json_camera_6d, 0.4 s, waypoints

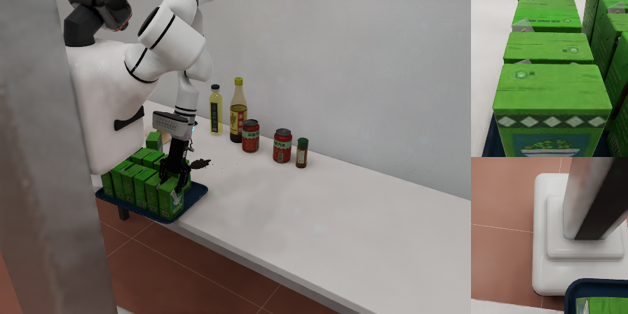R -178 77 1223, -22 94 27, -87 -31 38, 44. L -365 71 1409, 63 78 5, -49 44 -75, 0. Camera 788, 0 -86 -51
{"right": {"position": [-0.178, 0.077, 1.223], "rotation": [-0.441, 0.147, -0.886, -0.870, -0.314, 0.381], "gripper": 0.044}, "left": {"position": [-0.365, 0.071, 1.409], "rotation": [0.604, -0.447, -0.660, -0.493, 0.441, -0.750], "gripper": 0.000}}

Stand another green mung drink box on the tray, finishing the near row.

{"right": {"position": [-0.177, 0.064, 1.215], "rotation": [-0.446, 0.146, -0.883, -0.867, -0.315, 0.386], "gripper": 0.044}, "left": {"position": [-0.365, 0.071, 1.409], "rotation": [0.604, -0.449, -0.658, -0.491, 0.441, -0.752], "gripper": 0.000}}
